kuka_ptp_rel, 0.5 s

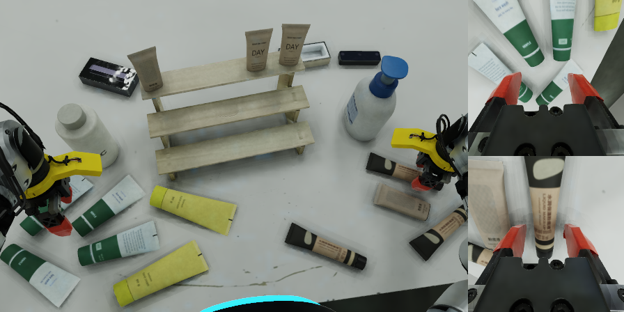R joints -58 -67 60 47 9 14 75, 282 -350 18, 0 1 -100, 87 -49 -1, 43. L joints -113 71 -123 21 -34 17 -86, 263 261 91, -25 -4 -97, -95 -19 25, 56. Camera 83 20 639, 41 -5 -91, -12 -99 0

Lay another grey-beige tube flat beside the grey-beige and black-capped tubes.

R: PTP_REL {A1 -0.45, A2 -1.77, A3 -0.25, A4 -2.81, A5 0.15, A6 1.27, A7 0.96}
R: GRIP(44.0)
L: GRIP(55.4)
